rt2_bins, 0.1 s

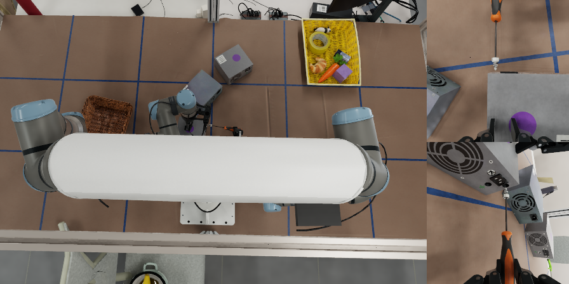R 315 -126 67, 83 14 -54, 55 -8 83, 23. L 346 94 99, 0 0 -100, -99 16 0, 27. Camera -147 -9 1627, 25 -1 -97, 1 -100 1

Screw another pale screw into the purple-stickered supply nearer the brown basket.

0 128 130 128 128 128 128 254 128 128 128 128 128 128 177
